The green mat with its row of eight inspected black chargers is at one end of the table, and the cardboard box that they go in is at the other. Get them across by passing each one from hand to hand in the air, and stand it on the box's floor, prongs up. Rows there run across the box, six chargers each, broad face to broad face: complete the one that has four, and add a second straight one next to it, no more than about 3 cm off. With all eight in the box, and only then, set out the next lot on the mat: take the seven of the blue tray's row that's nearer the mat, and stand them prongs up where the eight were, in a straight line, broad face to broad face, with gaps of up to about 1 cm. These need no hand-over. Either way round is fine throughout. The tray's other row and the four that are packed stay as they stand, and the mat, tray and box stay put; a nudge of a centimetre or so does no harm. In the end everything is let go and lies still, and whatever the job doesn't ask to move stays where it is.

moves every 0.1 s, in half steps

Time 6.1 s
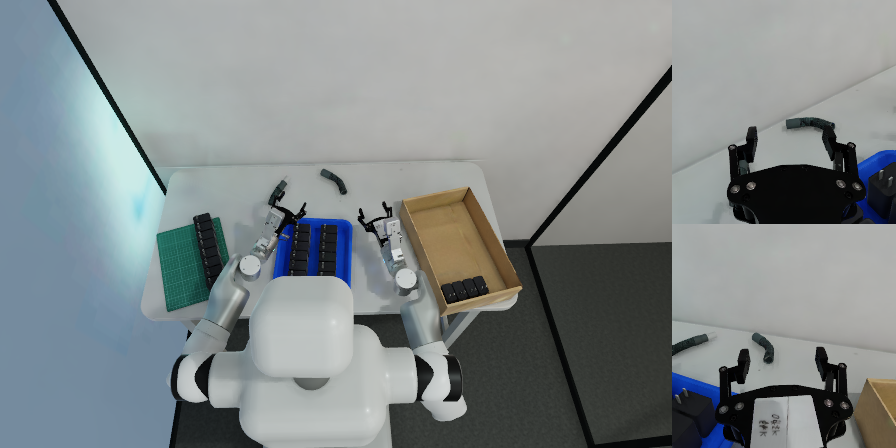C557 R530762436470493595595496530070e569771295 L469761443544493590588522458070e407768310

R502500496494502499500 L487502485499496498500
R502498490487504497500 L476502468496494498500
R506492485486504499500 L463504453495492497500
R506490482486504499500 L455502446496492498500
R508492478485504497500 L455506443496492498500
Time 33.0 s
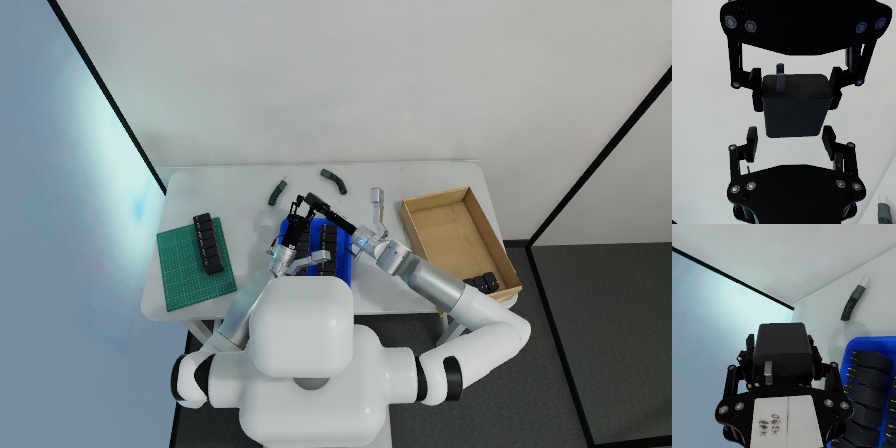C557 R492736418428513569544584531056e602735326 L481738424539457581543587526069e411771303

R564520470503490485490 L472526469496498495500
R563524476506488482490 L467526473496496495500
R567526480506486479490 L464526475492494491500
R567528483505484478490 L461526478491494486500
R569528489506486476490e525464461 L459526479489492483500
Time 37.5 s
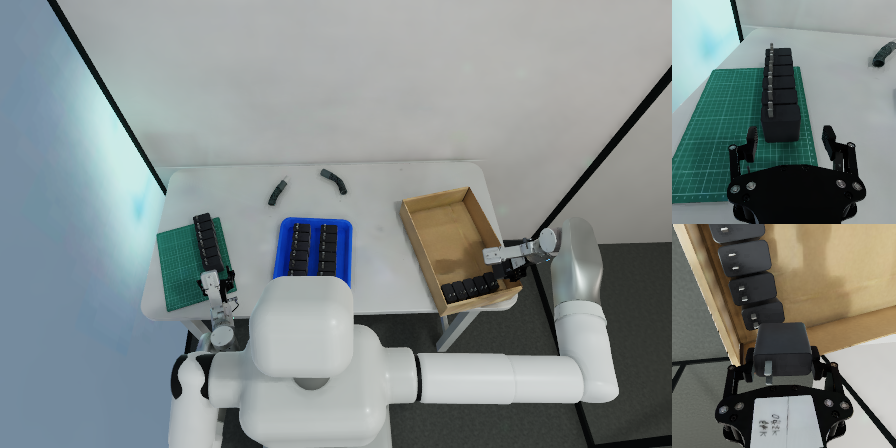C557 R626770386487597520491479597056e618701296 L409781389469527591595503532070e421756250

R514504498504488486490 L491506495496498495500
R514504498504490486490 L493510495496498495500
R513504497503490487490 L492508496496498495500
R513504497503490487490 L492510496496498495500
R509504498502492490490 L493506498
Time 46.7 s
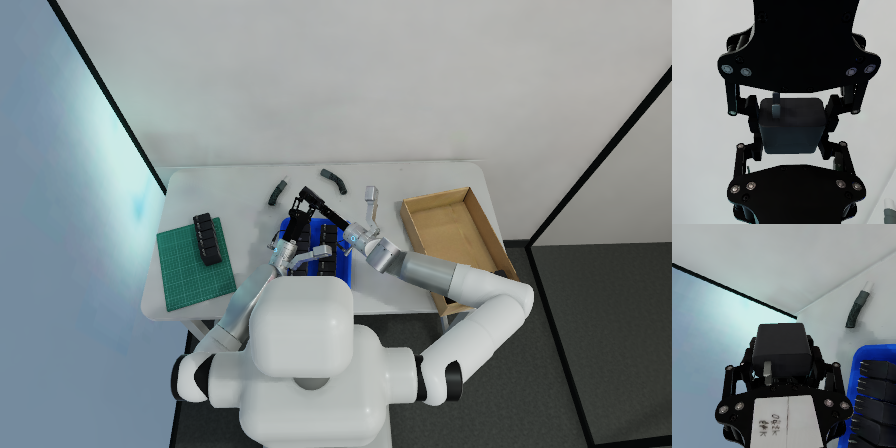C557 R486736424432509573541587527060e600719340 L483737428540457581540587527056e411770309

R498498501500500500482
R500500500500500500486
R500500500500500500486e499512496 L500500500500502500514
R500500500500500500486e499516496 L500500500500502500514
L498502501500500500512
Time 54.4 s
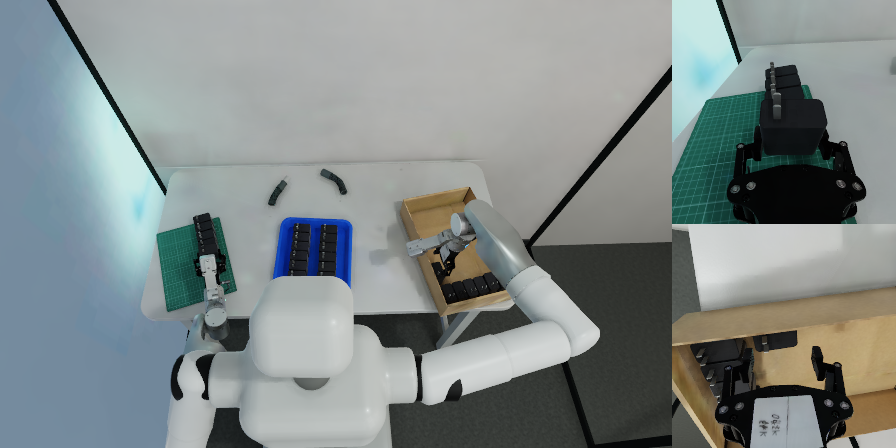C557 R580776393491599508487490599062e615700316 L400785408472516594595515526056e414765266

R466450503503522526500e506486479 L535452502511510519490
R453466503496524527500e500486497 L541456505511508519490
R448478507493524526500 L549462509513508518490
R446482511493524526500 L551464512511510517490
R444488511491524526500 L553470513511510517490
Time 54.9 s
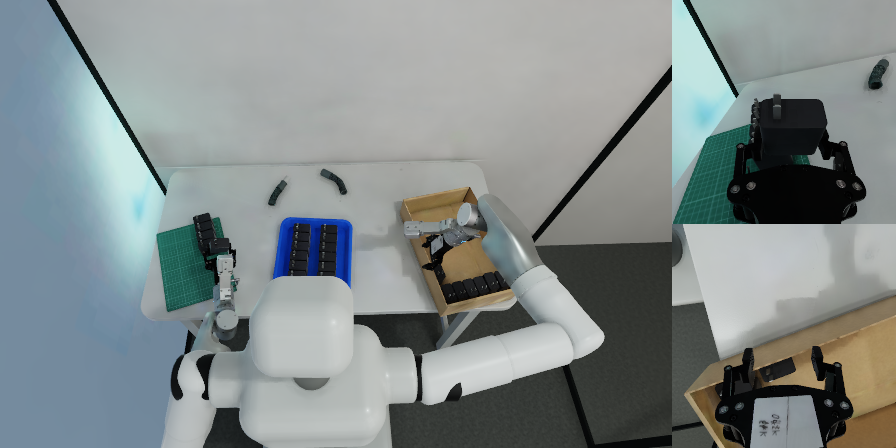C557 R566768395468594509512494599062e616698315 L411776410477503597593529521056e412765267

R444490511491522526500 L553470513513508518490
R443492513492522528500 L554474515511508517490
R443492513492524528500 L555476516511508517490
R445494512491524526500 L555476516511508517490
R443492513491524526500 L555476516511508517490
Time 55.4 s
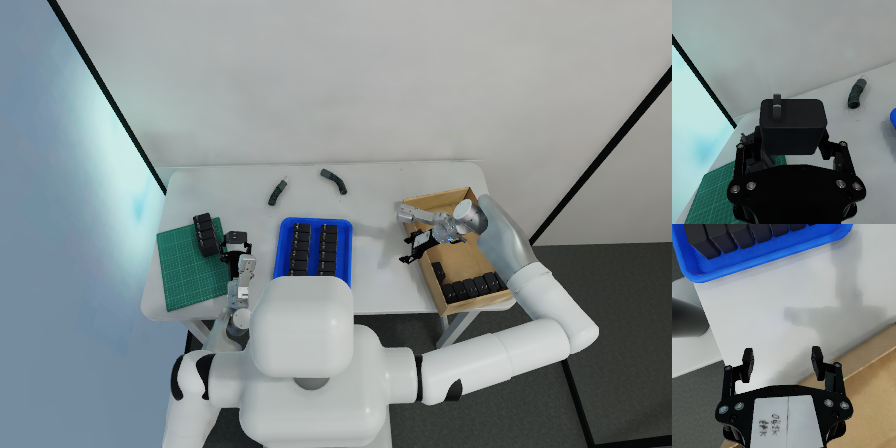C557 R551765399447584512533508594062e615699317 L425770413485490598589543518056e412767272

R443494513492524528507 L554476515511508517490
R442494512492522528507 L554476515510508518490
R442494509491522526505 L554476515510508518490
R441492510491522526500 L554474515513508518490
R441492510492522528500 L553476516513508518490
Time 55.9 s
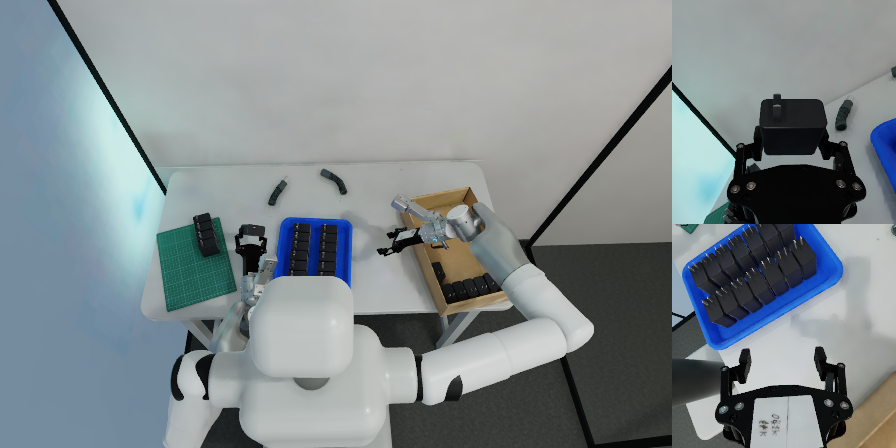C557 R537762403432571519548523585068e614702319 L437764416493480598582554517056e412769278

R441492510492522528500 L554474515511508517490
R442490509492522528500 L554472515511508517490
R442488509492522528500 L554472515511508517490
R442488509492522528500 L551472515511508517490
R441486510492522528500 L551470515511508517490
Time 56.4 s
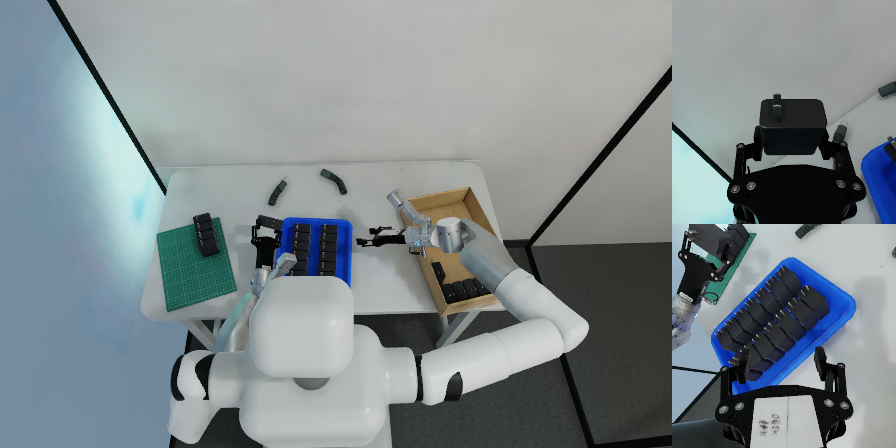C557 R521758407421551533557544569068e614705320 L451757420505470595573566517056e412770286

R442484509491522526500 L551470515511508519490
R441482507491522526500 L551468515511508519490
R442478509492522528500e495526507 L550468513511508517490
R444476508492522528500e494528508 L550468513511508517490
R445472506493524529500 L550468513511508519490
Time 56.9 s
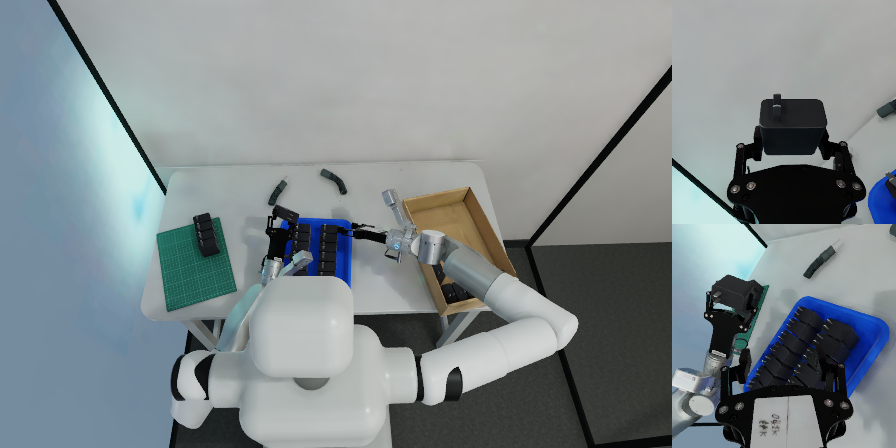C557 R509752411419536547558561554068e613710322 L463751423516463592563575519056e412771293

R447468505493522529500 L550466513511510519490
R451464504492522528500 L547464513511510517490
R455460506492522528500 L547464513511508517490
R457454502492522528500 L553460513512508521490
R463452502493522526500 L556456514514510523490
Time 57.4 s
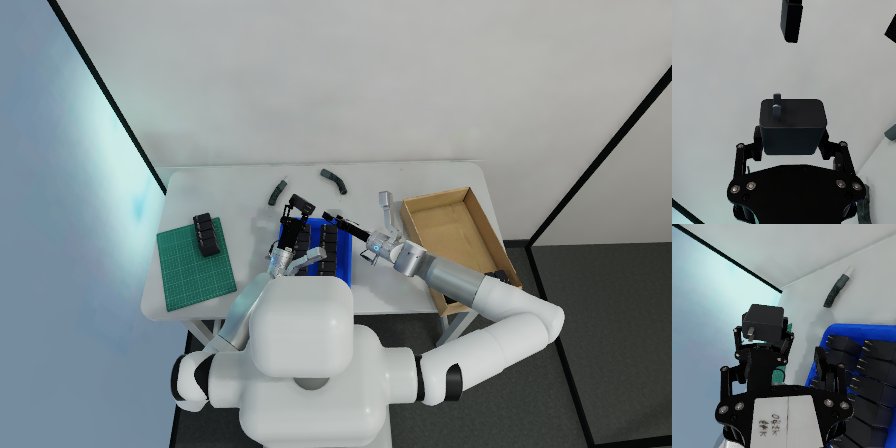C557 R497740414426518565549580535068e610715326 L477742427531459586549584522056e411771303

R469460500495522528500 L544460512515510521490
R479472500493522529500 L533470509514510523490
R486490496493512516500 L519486505509506514490
R493500495e494518499 L506492501
Re499512496
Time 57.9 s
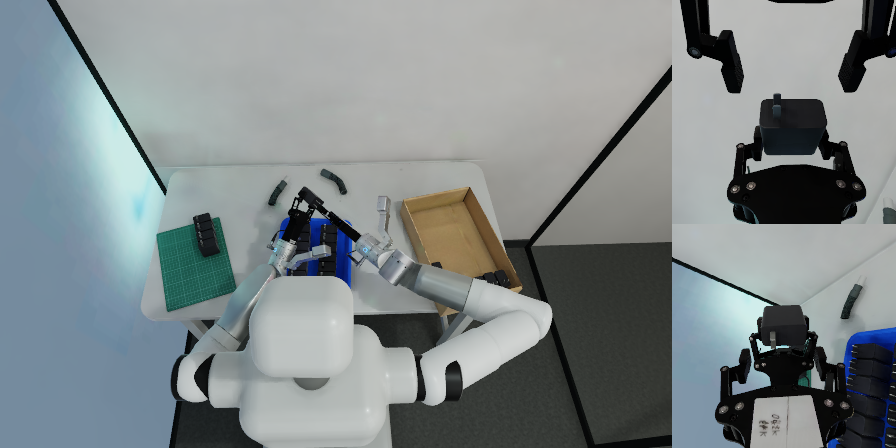C557 R494735414432510573541587527068e608719329 L482737428540457581541588526056e410769309

L502496499
L502496499
L502498499
hold
hold
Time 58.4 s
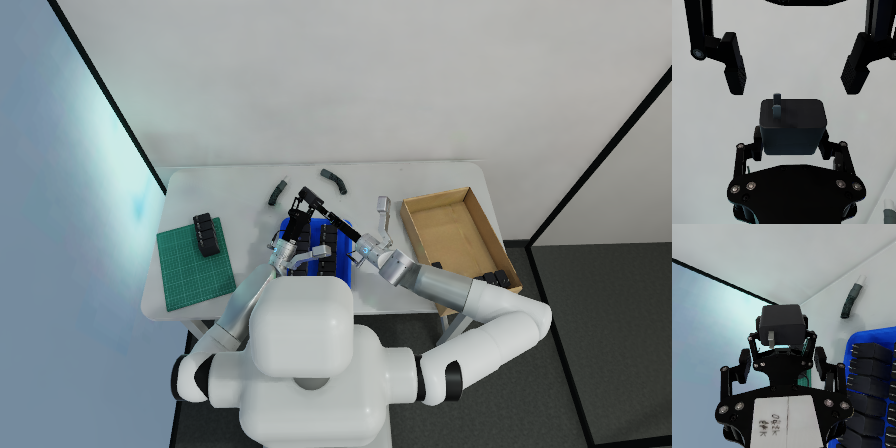C557 R494735414432510573541587526068e608720329 L482737428541457580541587527056e410769310

hold
R489500512
R479502525
R471500537
R468500543503500500500
R473498536
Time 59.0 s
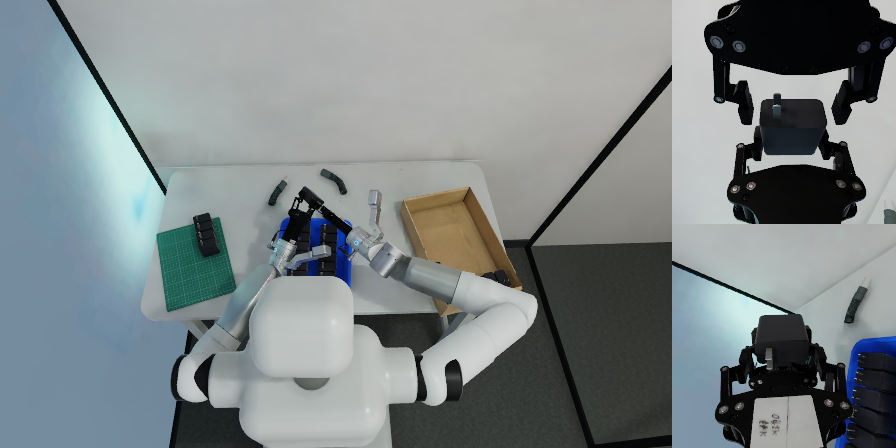C557 R488736420432510573540588526068e603723335 L482737428541457580541587527056e410769310

R479500528e479522518
R490498516503500500473e487520506
R498502507501500502473
R503502503500500500482
R501498502500500500486
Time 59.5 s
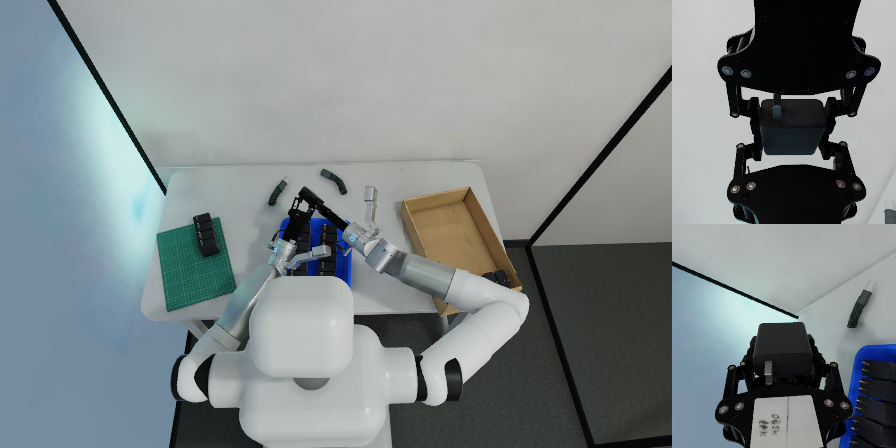C557 R485736424432509573540587527056e600726338 L482737428541456580541587527056e410769310

R501498502500500500486 L502500499499500498514
R501498502500500500486 L502500499499500498514
L502500499498500501512
hold
R514498486501496494490 L493508488497498497500
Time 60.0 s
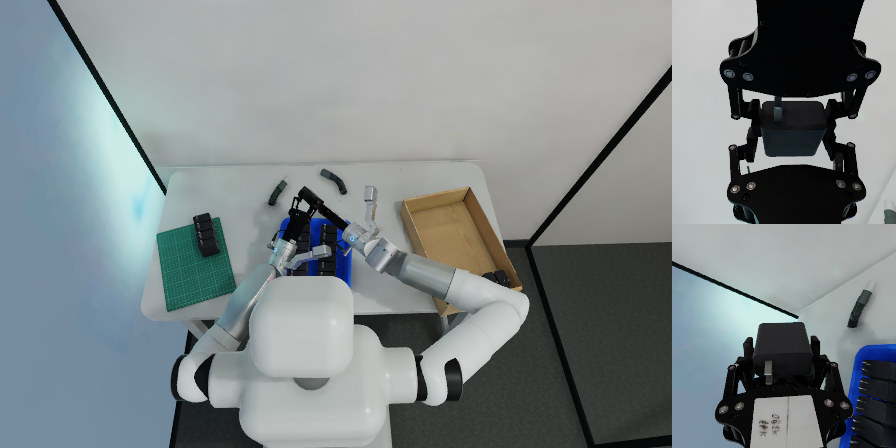C557 R485736424432509572540588527056e600726338 L483736428541457580541587526069e409769310

R527498470502492490490 L485514476498498494500
R544498466505490488490 L476522465498498494500
R554504465505490488490 L468526462496496495500
R563516476504490483490e539476441 L460528468494496492500
R563522481506486479490e533476446 L451528476491494486500
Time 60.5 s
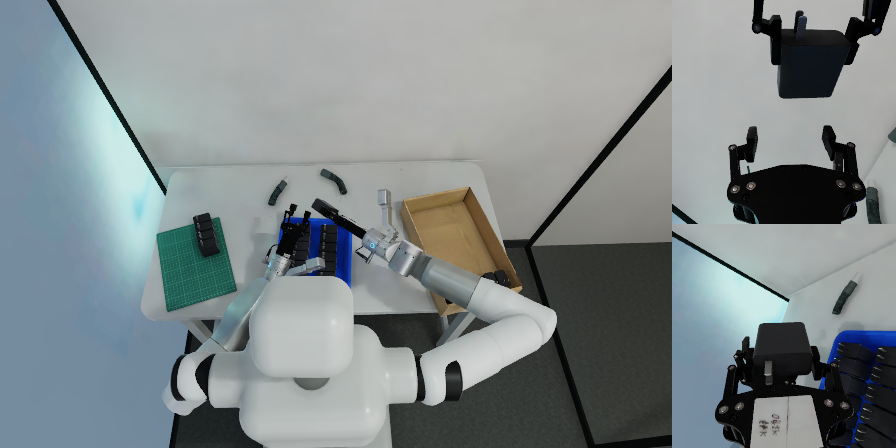C557 R496738416426515566547582534056e609720327 L477742420536457583545586524069e406769300

R565526487506482476490 L446528482489490481500
R569528492508480472490 L446528485486490477500
R570524496510480471490 L446526488485488476500
R568526498508482472490 L445524491485488476500
R567526499508482472490 L445526491487488475500
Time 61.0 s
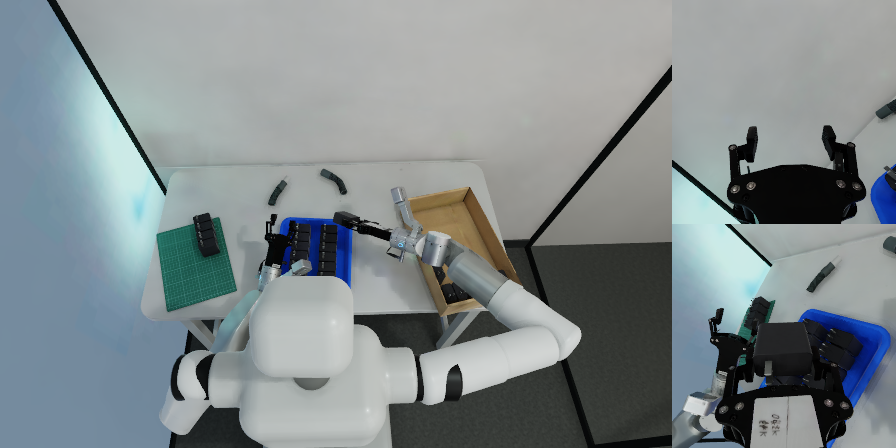C557 R513746412419531550557564551056e614712317 L462750417518462591562576519069e407769289

R566526497508480472490 L444524489487488475500
R567524496508480472490 L447526490487490475500
R567522496508480472490 L444524489487488475500
R567520496508480472490 L444524489485488476500
R567520496508480472490 L444522489485488476500
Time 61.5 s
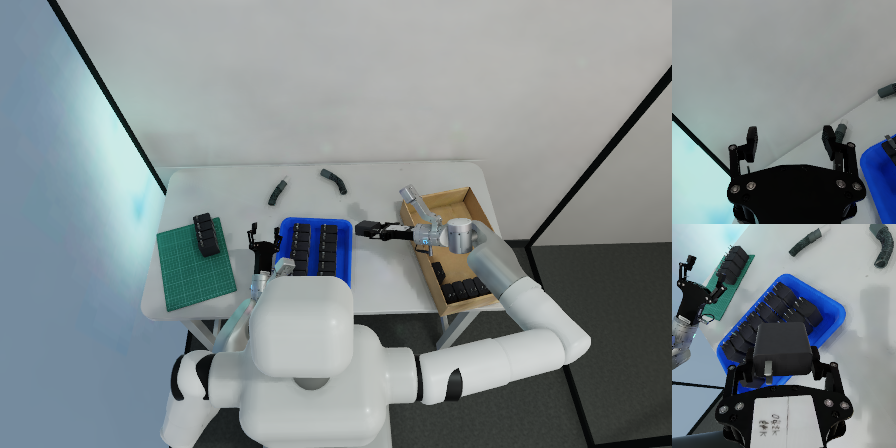C557 R529753409421549536559544568056e615709314 L448756414501472596576562517069e410769280

R566518495508480472490 L445524491487490475500
R566518492508478472490 L445526491487490475500
R566516492510478471490 L445524491486488477500
R566516492508480472490 L445524491486488477500
R566512489508480472490 L447524490487490475500
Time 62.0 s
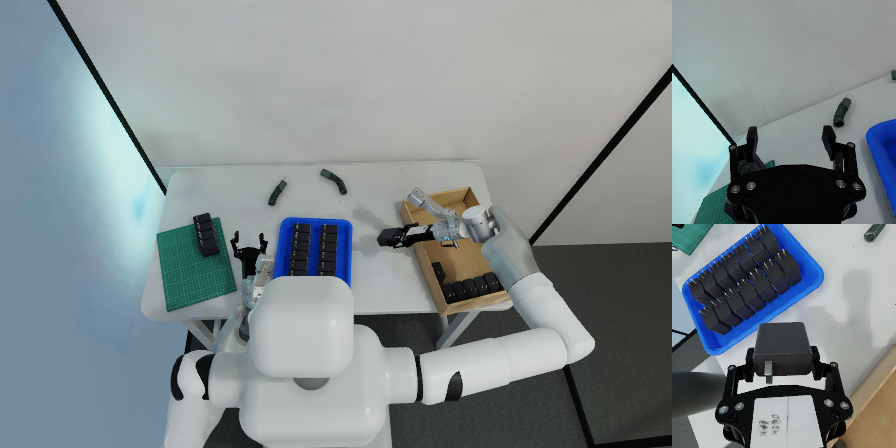C557 R546759405430567525552524582056e616706314 L434764412487486598587545518069e412767273

R566512489508480472490 L444524489485488476500
R565508487509478474490 L444524489485488476500
R564508486509478474490 L446522488487490475500
R565508485508480472490 L444522489488488476500
R565508485508478472490 L444522489486488477500
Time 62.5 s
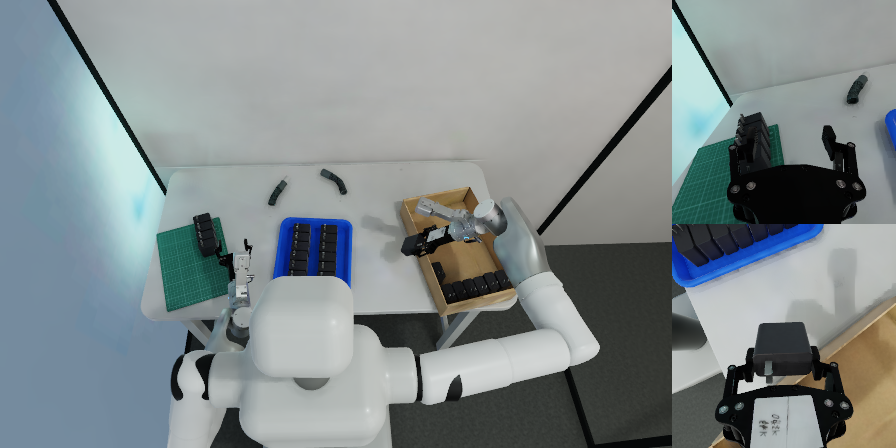C557 R562762401445582517537505593056e616704312 L421771409476504597594527522069e415766268

R565508485508478472490 L447524490485490476500
R565508485508478472490 L444522489488488476500
R565510485508478472490 L447522490491490479500
R564512486509480474490 L450522490490492482500
R536508490506488485490 L466512494494494492500
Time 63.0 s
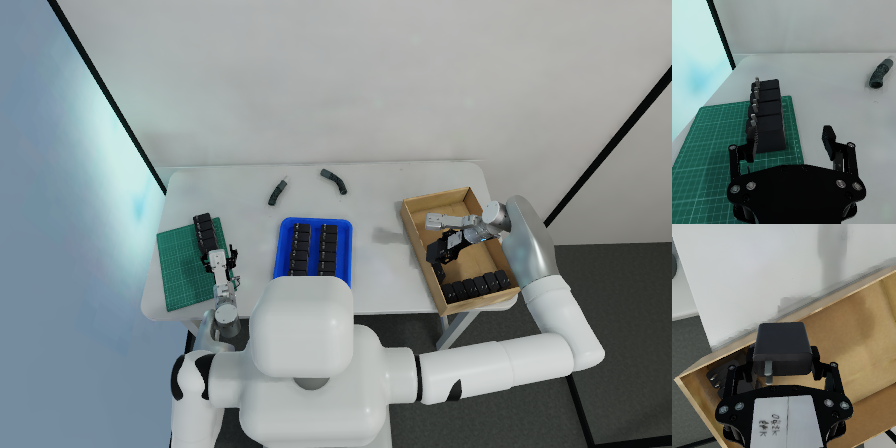C557 R578765398463592515519492598056e617702310 L409777407471519594596511527069e418766265

R529508491503488485490 L478506495496496495500
R535512492505482481490 L482508497496498493500
R528508493504486483490 L482504497498498494500
R522508495505484481490 L483504496498496494500
R519508495508480475490 L483508496495496491500
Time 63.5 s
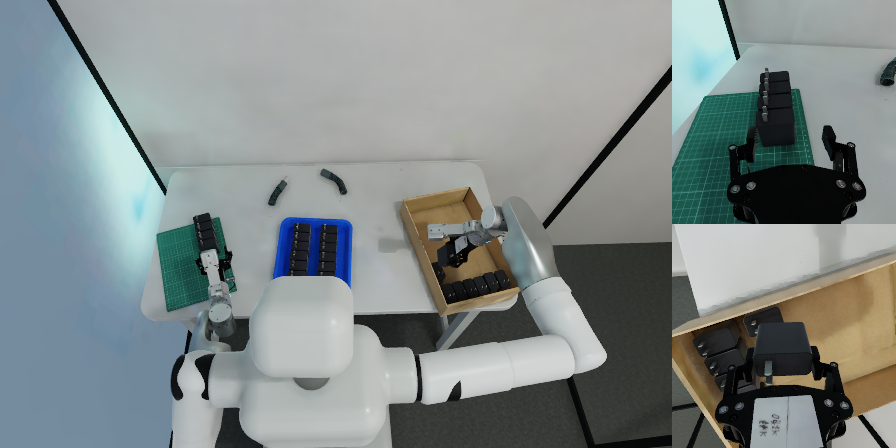C557 R586768396478597515502485599056e617702309 L405780406469524592595506530069e419766265

R509504495506486485490 L489504499496498495500
R507504496504488486490 L489500499497498497500
R514506498504486483490 L489502499498498494500
R509506498504484483490 L489502499498498494500
R512508498504486483490 L489502499498496494500
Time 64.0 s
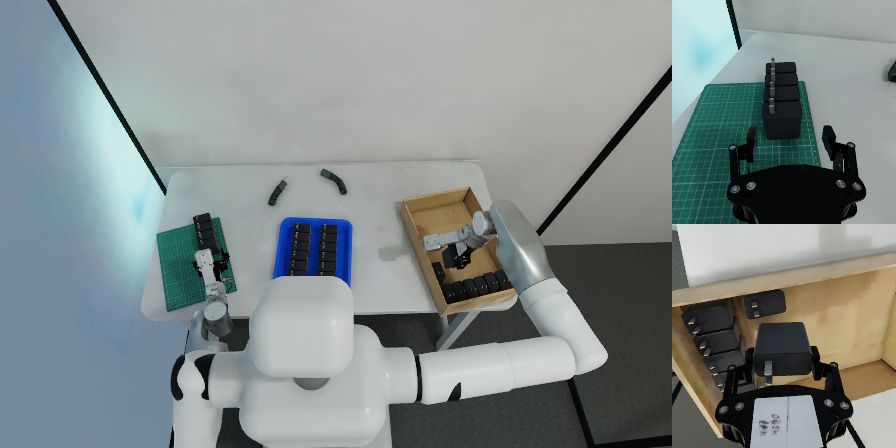C557 R590770395491598517487482598056e617702308 L402782405469529591595503532070e420766265

R509508498504484483490 L489504499498496494500
R510508499506484482490 L487504497498498494500
R504506499504490489490 L492502499
R500504497 L496498501
hold
